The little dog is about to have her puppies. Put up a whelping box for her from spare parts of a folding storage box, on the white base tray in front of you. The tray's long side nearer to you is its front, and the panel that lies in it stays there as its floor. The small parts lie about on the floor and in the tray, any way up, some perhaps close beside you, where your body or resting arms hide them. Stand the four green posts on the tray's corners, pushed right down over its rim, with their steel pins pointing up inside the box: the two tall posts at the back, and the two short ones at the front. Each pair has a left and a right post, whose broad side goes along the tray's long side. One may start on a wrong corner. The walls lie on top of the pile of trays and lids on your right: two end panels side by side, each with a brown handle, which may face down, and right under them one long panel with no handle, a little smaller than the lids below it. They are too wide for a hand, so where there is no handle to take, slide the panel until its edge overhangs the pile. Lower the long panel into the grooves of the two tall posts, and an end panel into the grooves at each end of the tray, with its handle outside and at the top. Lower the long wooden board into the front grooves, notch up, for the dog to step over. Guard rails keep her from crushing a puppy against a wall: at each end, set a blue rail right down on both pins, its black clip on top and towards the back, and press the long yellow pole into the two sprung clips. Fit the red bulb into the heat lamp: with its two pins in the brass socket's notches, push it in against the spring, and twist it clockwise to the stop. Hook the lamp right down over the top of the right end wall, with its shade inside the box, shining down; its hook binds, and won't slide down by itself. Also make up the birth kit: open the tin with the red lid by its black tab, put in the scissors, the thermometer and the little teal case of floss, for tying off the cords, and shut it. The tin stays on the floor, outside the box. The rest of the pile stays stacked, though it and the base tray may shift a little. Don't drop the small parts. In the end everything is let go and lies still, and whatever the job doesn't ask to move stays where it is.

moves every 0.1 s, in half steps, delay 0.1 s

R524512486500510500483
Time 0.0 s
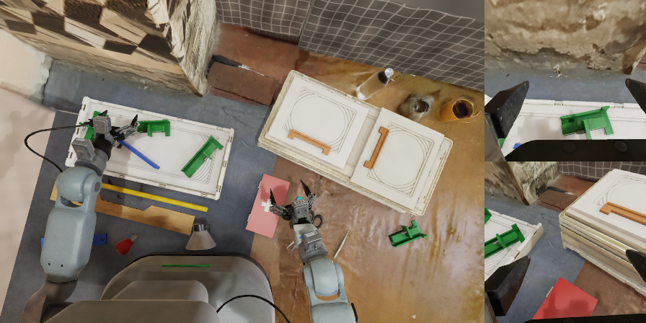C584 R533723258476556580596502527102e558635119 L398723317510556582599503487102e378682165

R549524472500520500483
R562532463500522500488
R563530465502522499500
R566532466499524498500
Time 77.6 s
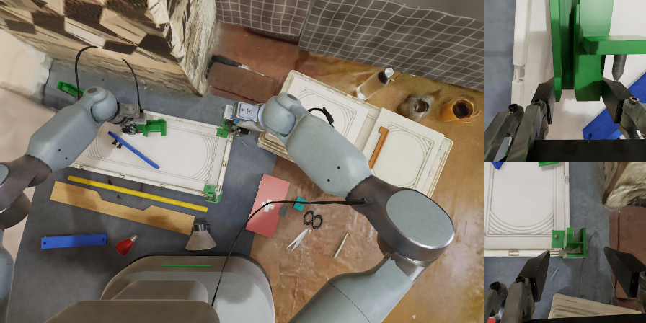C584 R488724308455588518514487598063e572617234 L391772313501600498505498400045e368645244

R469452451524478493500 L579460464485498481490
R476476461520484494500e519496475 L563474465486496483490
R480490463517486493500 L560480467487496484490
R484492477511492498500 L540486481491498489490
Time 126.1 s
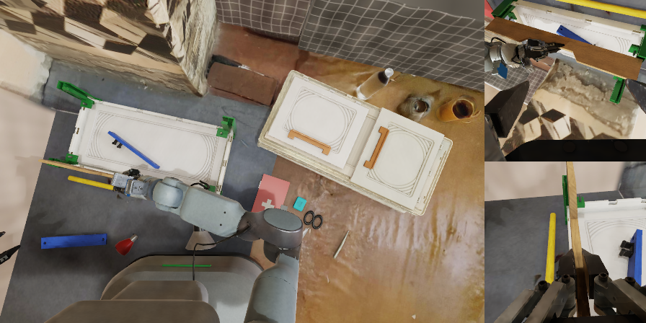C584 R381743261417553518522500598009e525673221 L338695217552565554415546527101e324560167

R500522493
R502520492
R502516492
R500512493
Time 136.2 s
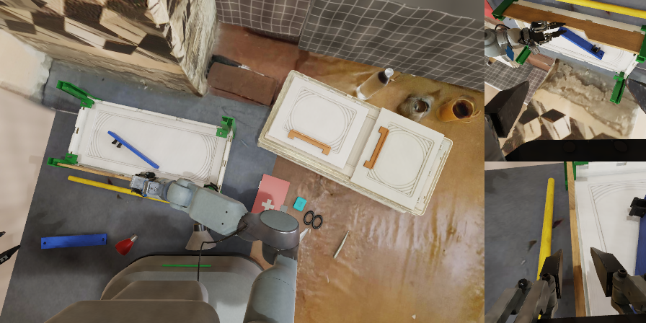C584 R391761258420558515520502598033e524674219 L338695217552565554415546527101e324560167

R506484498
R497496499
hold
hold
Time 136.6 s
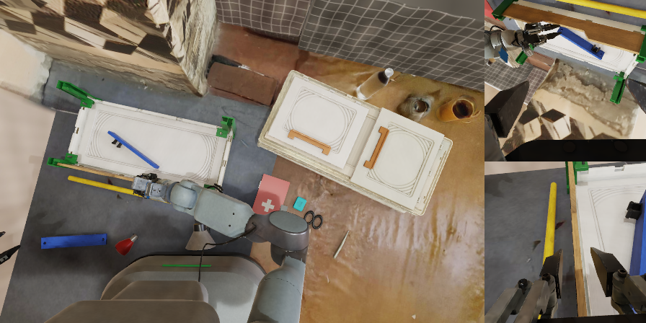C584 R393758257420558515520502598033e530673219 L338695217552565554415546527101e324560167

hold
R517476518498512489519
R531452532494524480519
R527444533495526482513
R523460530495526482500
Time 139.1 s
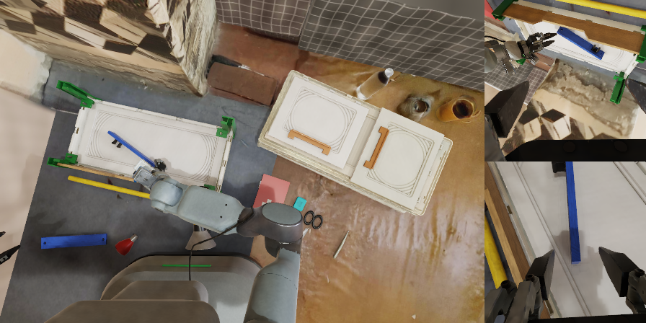C584 R408763273455582535558498581051e525671225 L338695217552565554415546527101e324560167

hold
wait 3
R484522513
R471540522501500497500
R476538521
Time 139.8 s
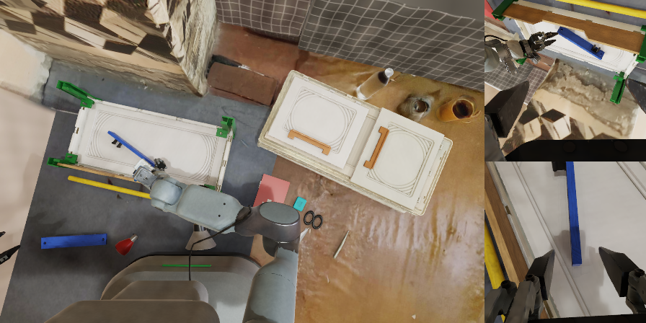C584 R406766274455582534558498581051e523671226 L338695217552565554415546527101e324560167

R483532518e462492523
R487530516e466488525
R486524514
R488520511
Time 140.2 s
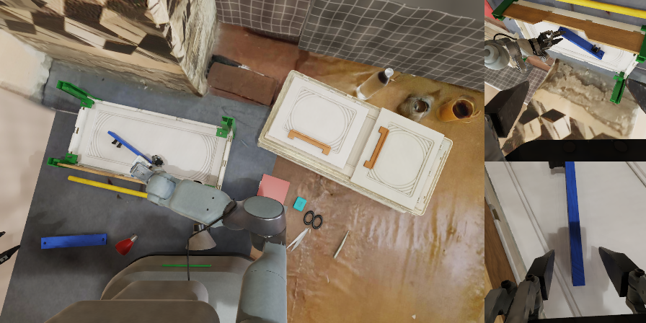C584 R402772278455582535559498581051e515670229 L338695217552565554415546527101e324560167

R491516508
R492512506
R491512504
R491512504e481494511
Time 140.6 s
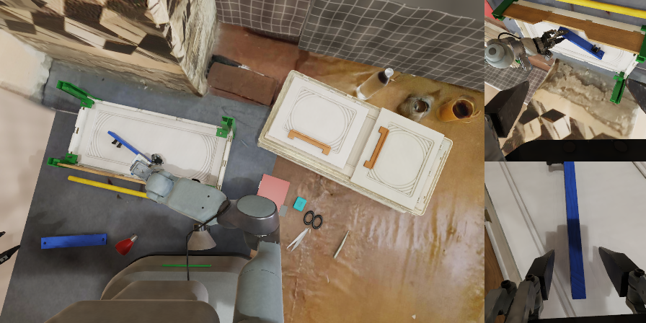C584 R401775279456583535559497581051e511670230 L338695217552565554415546527101e324560167

R491512504e481494511
R493508504
R494504502499500498460
R494500499499500498460
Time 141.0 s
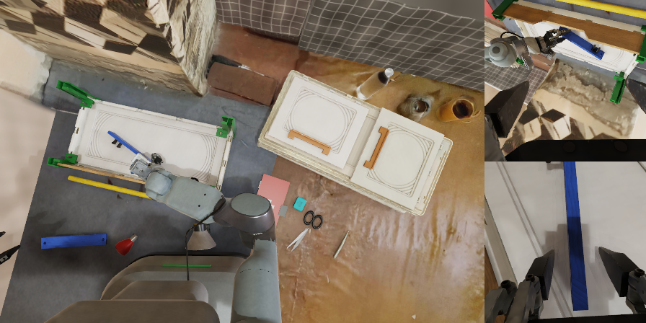C584 R400777280456583535559497581046e508669231 L338695217552565554415546527101e324560167

R494498499500498500460
R497498499500500500479
R497498499500500500489
R497498499500500500489
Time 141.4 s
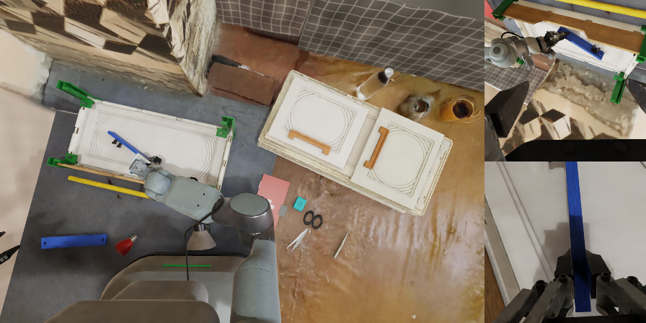C584 R400778280456583534558497581012e508669231 L338695217552565554415546527101e324560167

R497498499500500500489
R497498499
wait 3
R497468499 L517504515496494491478
R497438499 L536510529492486481478
R495438503 L542508530492488481485
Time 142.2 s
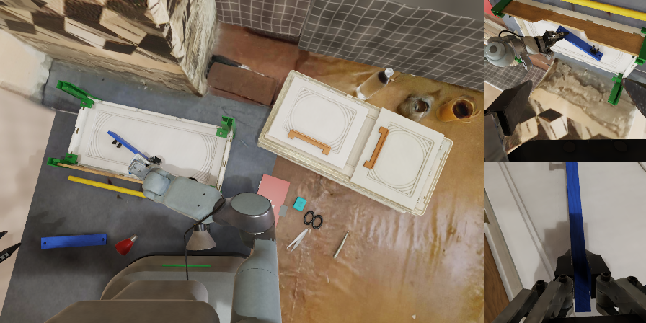C584 R400774280457584534559497581012e509669231 L339696219553565555416549523090e323561167

R495438503501500504490 L544508530491488479500
R500432500 L544510538492486477500
R498444504e524476525 L542508530495490482500
R491452504497502514490e527478523 L541506533491488479500
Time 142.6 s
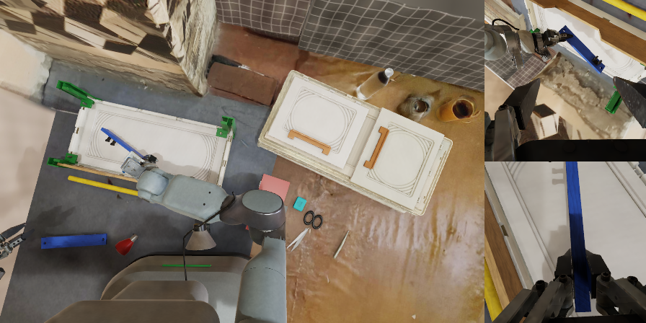C584 R399762280456583534559498581012e515667233 L347698225557560556423562511080e321566168

R497456507497506521490 L546508544487482473500
R502462511495510525490 L556510554490482471500
R492464510492510532490 L553510554490482471500
R494470509492512534490 L549510556489482469500
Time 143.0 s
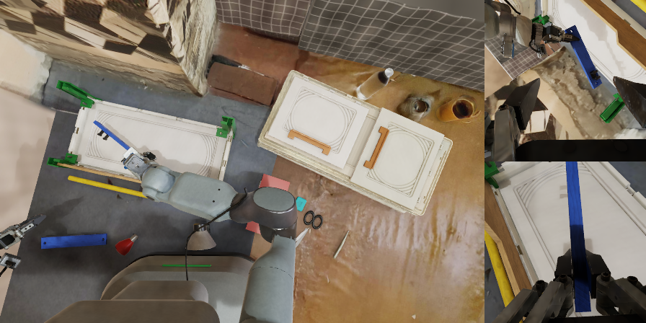C584 R397753282445576534562510578012e522665234 L356700234560554559435576496080e319572169

R499474513492514532490 L546510558488482472500
R496472508492512532490 L540512560488480472500
R494470509492512532490 L540510560490480471500
R498472511492512532490 L538512557488482472500
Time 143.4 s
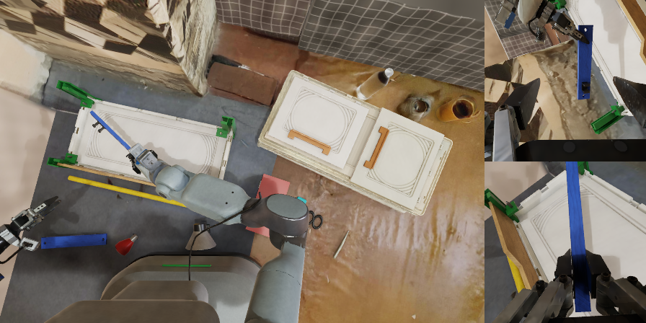C584 R396746284431563536564530571012e528667230 L364703246562547564455587480080e316581171

R499472513492512532490 L533510557487482473500
R501476516492514532490 L531510557488480472500
R500478514492514532490 L531510554488480472500
R501478512491512530490 L528510549487482473500
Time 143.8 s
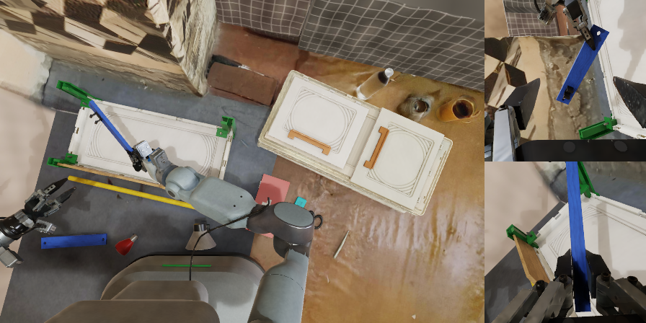C584 R393739286421547540560549563012e531669224 L371705258561540569478591466080e314590174

R503478515491512530490 L526506550487482473500
R506490513497508517490 L521506546487480473500
R506504506 L522506543488480472500
L520506537487482473500
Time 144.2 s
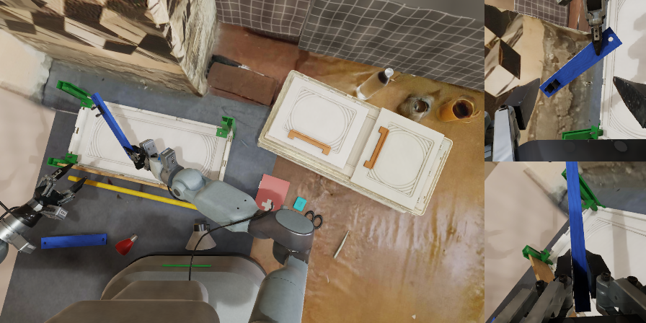C584 R393735288417536543556560557012e531672220 L375707268558535574503589455080e314598177

L518506534487482473500
L516504530487482473500
L518506527486482471500
L515504526486482471500
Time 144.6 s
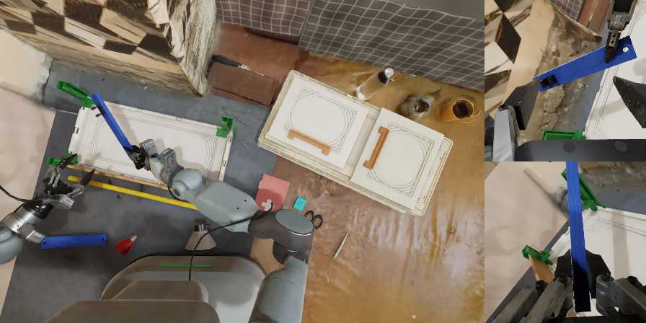C584 R393735288417536543556560557012e531672220 L378709274554532578528581448080e314604179

L516504523486482471500
L514502522488482472500
L516502520488482472500
L514504517487482470500
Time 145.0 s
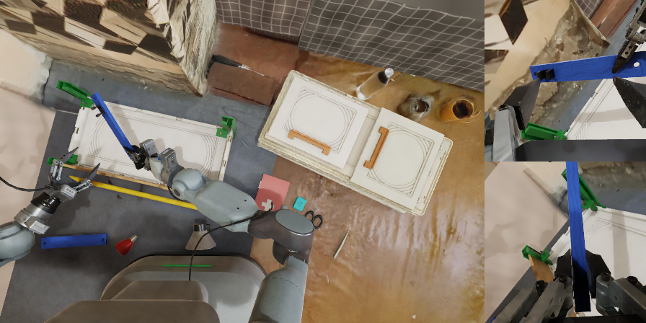C584 R394735288417536543556560557012e531672220 L379710279548530583551567446080e315609181

L516504516489482469500
L514508517490482471500
L513508516490482471500
L508508516492482470500
